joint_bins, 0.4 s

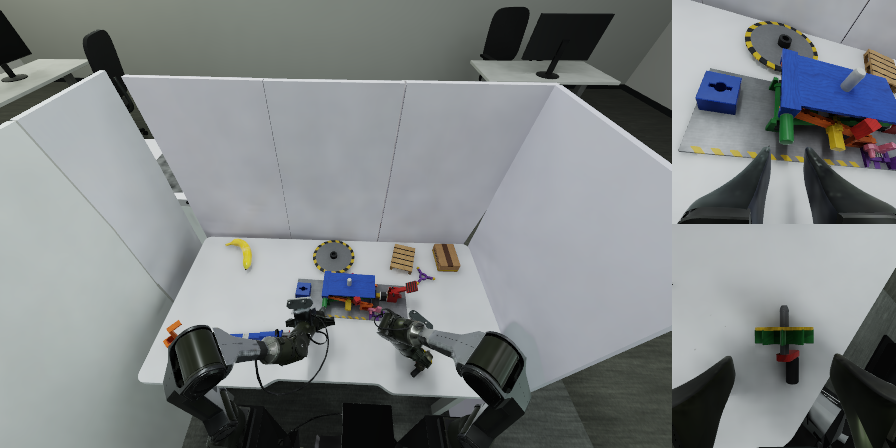R joints 48 102 -49 -22 65 108, 191 -206 74, 1 -47 -88, -74 -59 31, 77. L joints -52 92 -30 -65 -33 17, 295 99 110, 76 -20 -62, -2 -96 28, 26. Camera -95 19 944, 68 4 -73, 5 -100 0

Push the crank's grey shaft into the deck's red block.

128 129 127 128 128 127 195 128 128 128 128 128 128 66
